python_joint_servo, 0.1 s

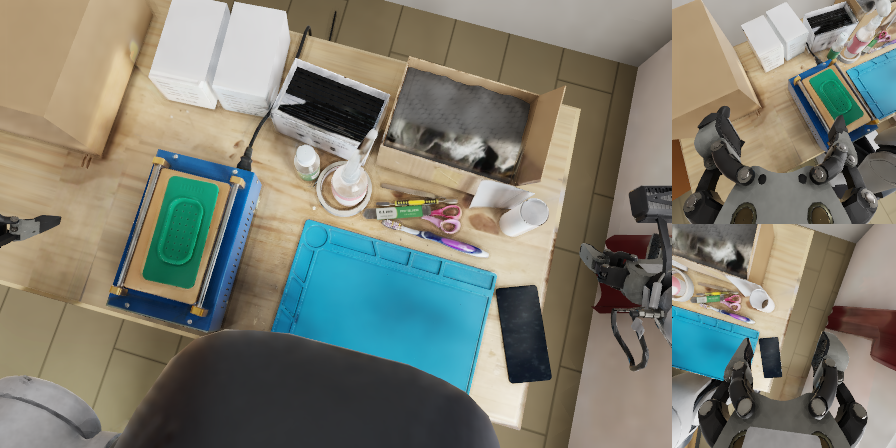R joints -78 -27 104 -126 -21 12 87, 400 -338 222, 52 17 -84, 29 -96 -1, 85. L joints 121 -64 -163 -130 -3 -41 -82, 253 443 261, 74 -32 -60, -41 -91 -2, 121. Camera 204 3 913, 17 5 -98, 28 -96 0
right.servo_j([-1.360, -0.465, 1.813, -2.195, -0.363, 0.209, 1.518])
right.gripper.move(0.085)
left.servo_j([2.115, -1.112, -2.851, -2.261, -0.055, -0.722, -1.430])
left.gripper.move(0.121)

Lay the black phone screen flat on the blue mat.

right.servo_j([-1.247, -0.251, 1.625, -2.185, -0.223, 0.282, 1.531])
right.gripper.move(0.084)
